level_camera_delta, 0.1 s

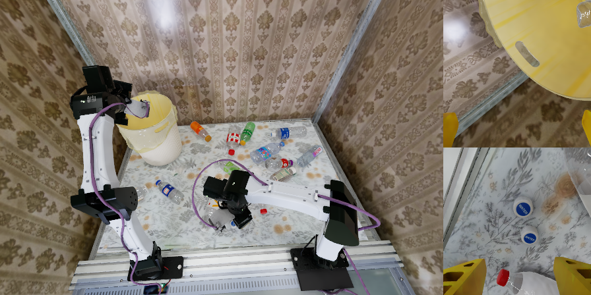R 32 687 219, 2 100 -1, -58 2 81, 53. L -379 417 552, -24 58 78, -24 74 -63, 94. Camera 823, -3 78 62, 100 3 0

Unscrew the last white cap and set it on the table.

R500500500500500500501 L500504502499500499501
